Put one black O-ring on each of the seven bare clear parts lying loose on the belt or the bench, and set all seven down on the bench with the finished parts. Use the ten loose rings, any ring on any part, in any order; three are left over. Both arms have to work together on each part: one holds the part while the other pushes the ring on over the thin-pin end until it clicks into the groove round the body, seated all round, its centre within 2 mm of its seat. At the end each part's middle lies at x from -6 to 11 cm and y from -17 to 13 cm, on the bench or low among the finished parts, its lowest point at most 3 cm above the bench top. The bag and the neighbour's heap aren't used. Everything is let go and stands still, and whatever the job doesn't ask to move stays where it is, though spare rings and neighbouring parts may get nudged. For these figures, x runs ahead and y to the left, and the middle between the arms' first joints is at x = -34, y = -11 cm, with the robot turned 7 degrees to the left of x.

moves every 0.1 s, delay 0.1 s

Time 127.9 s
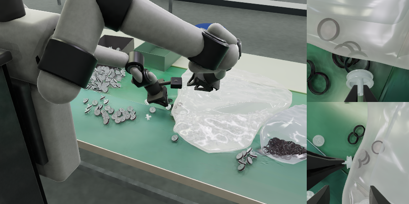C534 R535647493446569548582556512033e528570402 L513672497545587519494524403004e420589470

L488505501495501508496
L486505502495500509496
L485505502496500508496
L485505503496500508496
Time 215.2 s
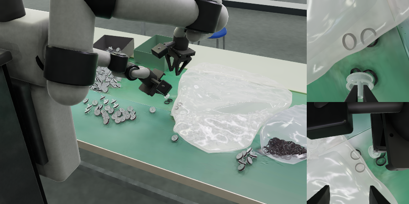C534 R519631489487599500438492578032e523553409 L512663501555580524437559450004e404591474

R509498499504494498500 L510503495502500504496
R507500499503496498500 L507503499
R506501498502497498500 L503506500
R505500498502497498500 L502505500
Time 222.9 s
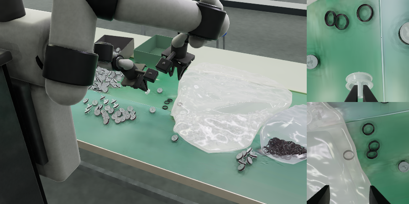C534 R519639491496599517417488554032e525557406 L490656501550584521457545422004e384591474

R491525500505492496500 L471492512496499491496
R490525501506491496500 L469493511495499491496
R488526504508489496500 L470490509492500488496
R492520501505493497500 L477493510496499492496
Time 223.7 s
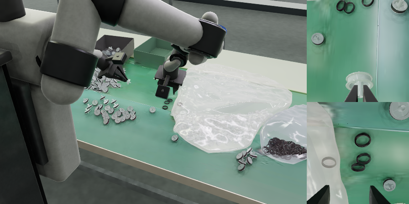C534 R515657493502594535404492528032e526566404 L471647508573568505468541415004e359586469

R489521505509487495500 L475496507492500487496
R490517507509487496500 L476498509492499488496
R492510504505492498500 L484501506495499493496
R493509505505493498500 L487501504495500493496
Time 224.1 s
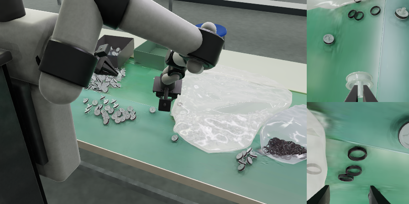C534 R512664494502590544401496511032e525571404 L463645510583556499474537411004e353585466

R496509506506493497500 L489497503494500490496
R496510503505493498500 L487498506495499492496
R496509502502496499500 L488501504495500494496
R497506505 L491499503496500493496
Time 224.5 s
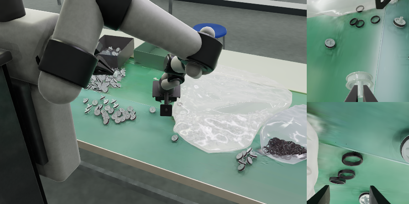C534 R512667496501587550400499503032e525573404 L460643511589545494477532408004e351586465

R496504506 L492499505497500494496
R496504504 L493501502497500495496
R498503503 L494500504497499496496
R498503504 L495499503497500495496
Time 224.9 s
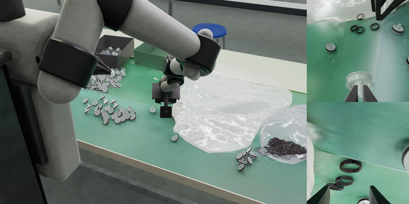C534 R511669496501587549400500503032e524574405 L458642511592539492479529407004e351587464

R497502505 L494499503497500494496
R497502505 L495500503497499494496
R497501504 L498501501498500496496
R498500503 L499500502
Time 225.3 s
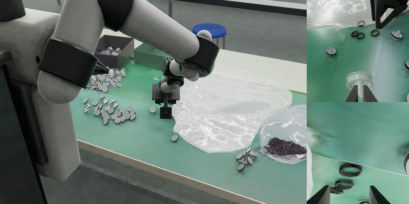C534 R511670497501587549400500503032e524575406 L456642512594533490481527406004e351589463

R498499503 L499499503
R498499502 L500499502
R498499503 L499500502
R498499502 L500499502
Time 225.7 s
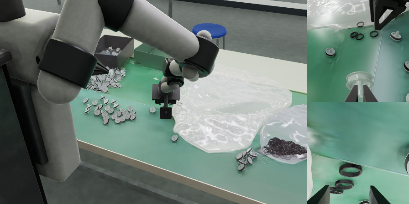C534 R511670497501587549400500503032e524575406 L456642512594532490480527406004e351589463

hold
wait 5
R501502500
R502505500
R502510502
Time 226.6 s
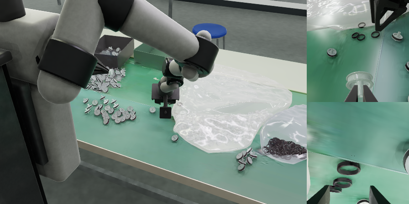C534 R511670498501587550400500503032e523576406 L456642512594532490481527406004e351589463

R500514503499500501500
R498512504
R497509503
R498506503
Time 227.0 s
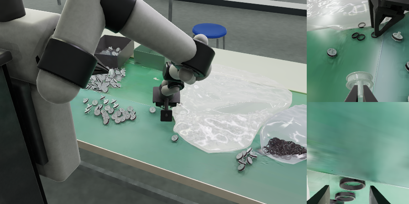C534 R512675499501587549400499503032e522578408 L456642512594532490481527406004e351589463

R500505502
R499503501500500500483
R500502500500500500483
R500501500500500500491
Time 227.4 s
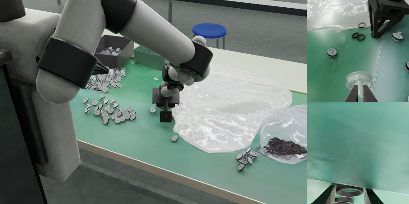C534 R511676500500587549400499502023e521580409 L456642512594532490481527406004e351589463

R500501500500500500493
R500501500500500500493
R500501499500500500493
R500499499
R500497498
R500492497497503504490
R501487496495506507490
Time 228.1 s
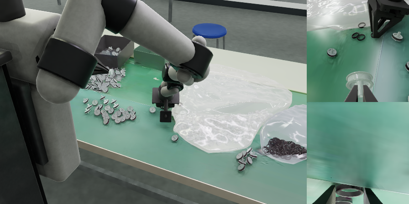C534 R510675500499587549400498503023e521579409 L456642512594532490481527406004e351589463

R502481496493510510490
R501478498492512511490
R493477502491512512490
R488476505491512512490
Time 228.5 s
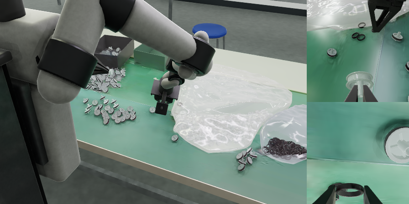C534 R508668499490591540404481519023e522576410 L456642512594532490481527406004e351589463

R482477509492512513490
R476479512492511513490
R475482512491510513490
R475484512491511513490
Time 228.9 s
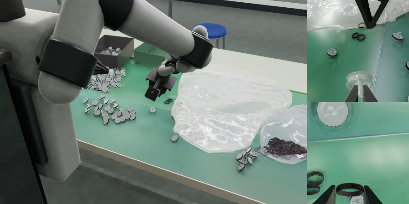C534 R500660503479592532414467538023e521575414 L456642512594532490481527406004e351589463

R477485512492511513490
R477486510491510513490
R479488509491511513490
R479487510492511513490
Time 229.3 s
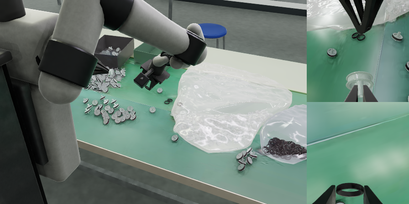C534 R492655507466590525429457556023e518575419 L456642512594532490481527406004e351589463

R480489509492511513490
R482490508491511513490
R483492507491511514490
R482493506491512514490
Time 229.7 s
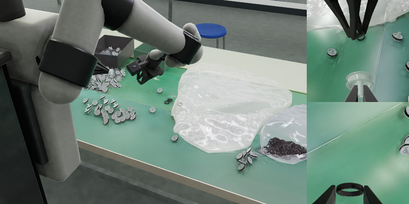C534 R484651511452585522448453571023e516576421 L456642512594532490481527406004e351589463

R483494504491512513490
R484494502491511513490
R485494502491511514490
R484495501491511514490
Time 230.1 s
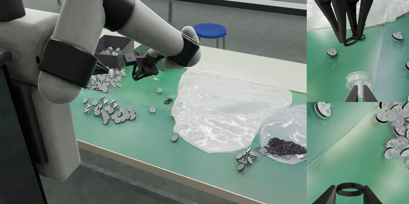C534 R480649513442578522469454583023e515578422 L456642512594532490481527406004e351589463

R484495500491511514490
R485494500492511514490
R489496498491511513490
R492499495490511513490
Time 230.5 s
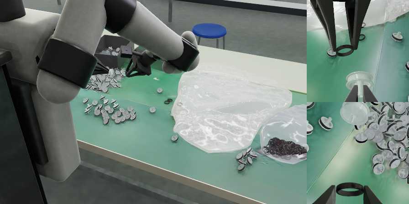C534 R473646515431568525492459591023e515581421 L456642512594532490481527406004e351589463

R493498495490511513490
R492498494491510513490
R496500495495506508490
R498500496497504504490
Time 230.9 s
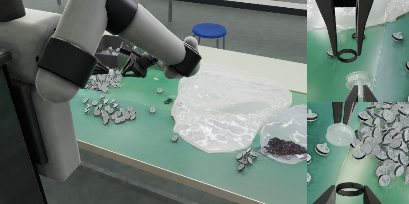C534 R469644514423558527511470595023e516583418 L456642512594532490481527406004e351589463

R497498497498503502490
R496497497499502502490
R497497497
R498497498
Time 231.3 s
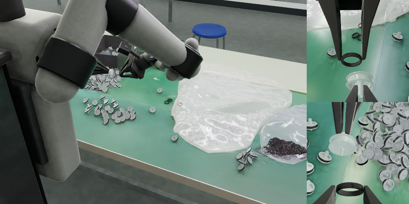C534 R467644513422556529515472595023e517583417 L456642512594532490481527406004e351589463

R499498498
R499497499
R500497499
R500497499
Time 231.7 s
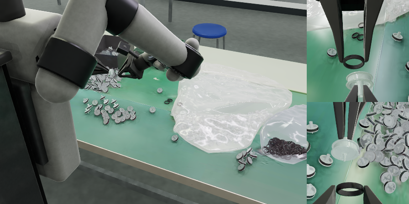C534 R466644512422556529516473595023e517583416 L456642512594532490481527406004e351589463

R501498499
R502498499
R502498499
R502498499
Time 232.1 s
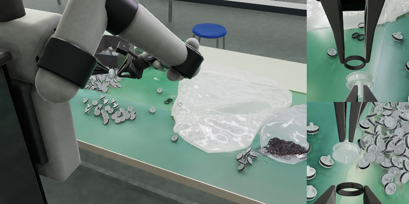C534 R465644512422556529516473595023e517583416 L456642512594532490481527406004e351589463

R502499500
hold
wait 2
R499499499
R497498499
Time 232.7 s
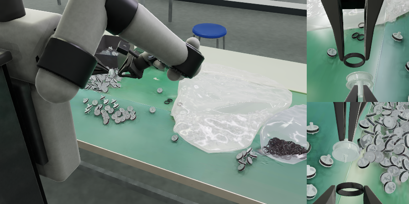C534 R466644512422556529516473595023e517583416 L456642512594532490481527406004e351589463

R496497499
R495497499
R496497499
R496498498
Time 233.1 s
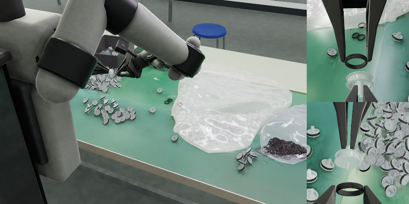C534 R464643512422556529516473595023e518582416 L456642512594532490481527406004e351589463

R495498499
R495498499
R494498500
R495499501
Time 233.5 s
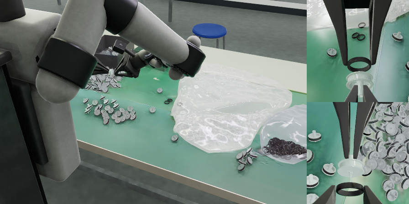C534 R462642511422556529516473595023e518582415 L456642512594532490481527406004e351589463

R495500501
R493500501
R492500501
R493499502
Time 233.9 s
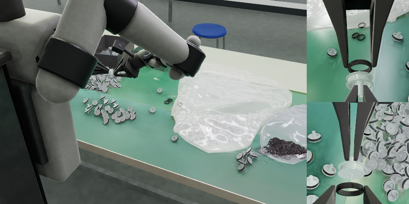C534 R462642511423556530517473595023e518582415 L456642512594532490481527406004e351589463

R493498501
R493499501
R493499501
R493498501
R493498501
R494498501
R498500500
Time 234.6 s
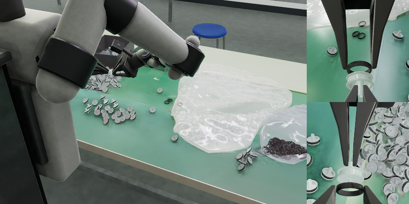C534 R460642512422556529516473595023e517582416 L456642513594532490481527406004e351589463

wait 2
R497500500
R494501500
R489500501
R487500500
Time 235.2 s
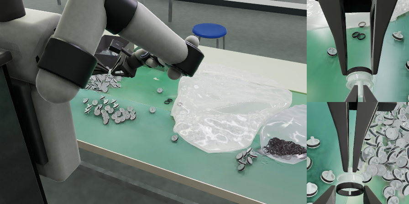C534 R459642512422556529517473595023e517582416 L456642513594532490481527406004e351589463

R490500500
R490499499
R488499499
R488499499
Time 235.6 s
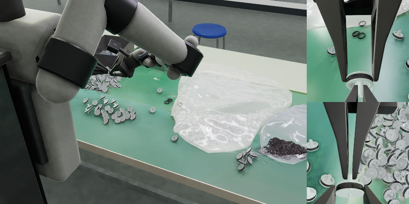C534 R457642512423556530518473595023e517582417 L455642513594532490481527406004e351589463

R490499498
R492498498 L502499499
R495498499 L502499499
R497499499 L502499499
R499498500 L502499499
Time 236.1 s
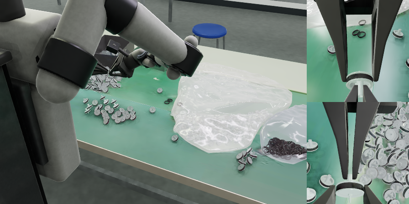C534 R457643512423556530518473595023e517582417 L455643513594532491481527405004e351589463

R501498500 L502499499
hold
hold
hold
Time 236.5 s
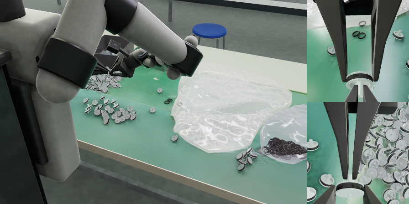C534 R458642512423556530517473595023e517582417 L455642513594532490481527405004e351590463

hold
hold
hold
R499500499500500501520
R499500499500500501520
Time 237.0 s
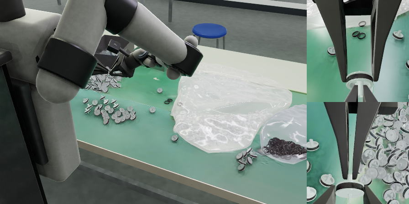C534 R457642512423556529517473595027e516582417 L456642513594532490481527406004e351590463

R499501500500500500515
R502501500 L497502502
R502501500 L496503502
R502501500 L497502501
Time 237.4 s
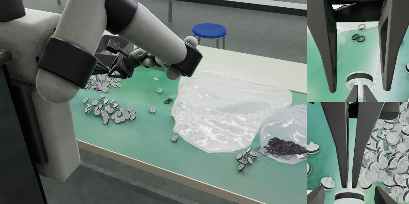C534 R457642512422556529516473595041e517582417 L456642512594531490481527406004e351589463

R502501500
R504501499 L495501501
R506500499 L491502502
R511499498 L483509502500500505496
R516499497 L477517501500501510496
R519498495 L475524500500502516496
R518498493 L477528498501503519496
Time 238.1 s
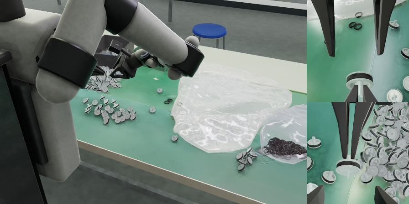C534 R461642511422556529516473595041e518582415 L449647513590542489477525406004e349586463

R516497492 L481525499501503520496
R514496492 L483523499501504520496
R513496492 L488519498501504519496
R513496492 L489518498502504519496
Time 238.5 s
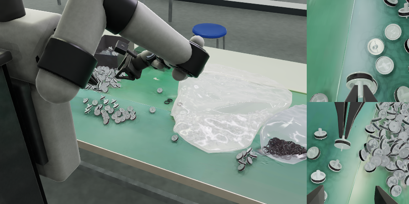C534 R465641508422556529516473595041e520580412 L442657513577563487469519407004e349582465

R512496492 L492517498501504519496
R511496493 L494515499501504518496
R507498495 L500507499501503510496
R506499495 L501505498501503509496
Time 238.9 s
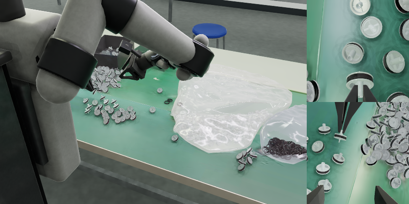C534 R469640505423556530517473595041e522579409 L438664513557581486461512409004e352580467

R505498495 L498509498500502512496
R506498495 L500508498500503512496
R506499496 L502505499501503510496
R504499496 L501505500501502509496
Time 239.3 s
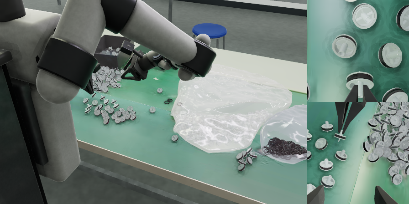C534 R470640504422556530517473595041e523578408 L437667512545588485458507410004e354580468

R503498497 L501505499500502508496
R503498497 L501504499500502508496
R504498498 L499504501501501506496
R504499498 L499504501500500504496
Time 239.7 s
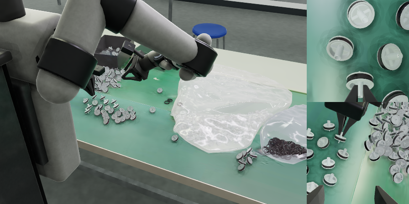C534 R471640503422556530516473595041e523577408 L438669512535592485455503411004e357581470

R503499498 L498506501500500504496
R503499498 L498504500500501503496
R502499499
R502499499 L498502500
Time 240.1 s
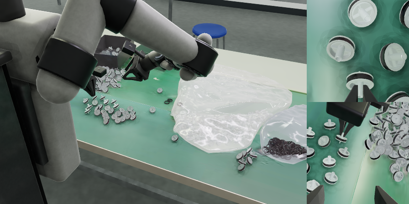C534 R472640503423556530517473595041e523577407 L438670512532593485454502411004e359581471

L498502500
L498502500
L498501499
L498502499
hold
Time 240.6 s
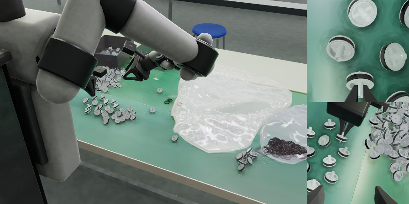C534 R472639502422556529516473595041e524577407 L438670512532594485454502411004e359581471

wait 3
L499500500500500500514
L500500500500500500511
L500500500500500500509
L502498500
L502498500
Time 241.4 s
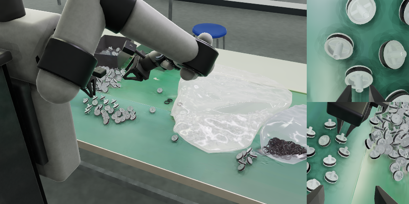C534 R472639502422556529516473595041e524577407 L437671512531594485454501411014e359581471

L502499500
L501494501
L500489501
L499479499
L499470499500500501500
L502467494
